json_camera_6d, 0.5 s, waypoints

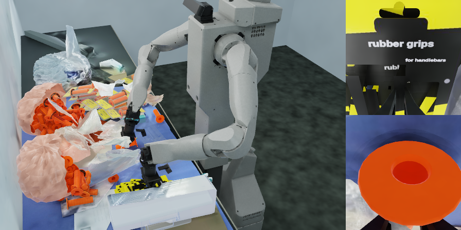R -275 171 2027, -26 86 44, 28 50 -82, 30. L -108 347 1694, 0 83 56, 36 52 -77, 10. Base. Head 0 66. Camera 1316, 0 -83 -56
{"right": {"position": [-0.275, 0.171, 2.027], "rotation": [0.924, 0.086, 0.371, 0.283, 0.498, -0.820], "gripper": 0.030}, "left": {"position": [-0.108, 0.347, 1.694], "rotation": [0.933, -0.201, 0.299, 0.361, 0.523, -0.772], "gripper": 0.010}, "base": [0.000, 0.000, 0.000], "head": [0.000, 1.153]}

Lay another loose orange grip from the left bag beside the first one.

{"right": {"position": [-0.281, 0.180, 2.027], "rotation": [0.922, 0.099, 0.374, 0.282, 0.489, -0.825], "gripper": 0.049}, "left": {"position": [-0.108, 0.347, 1.694], "rotation": [0.933, -0.202, 0.299, 0.360, 0.523, -0.772], "gripper": 0.005}, "base": [0.000, 0.000, -0.006], "head": [0.000, 1.153]}
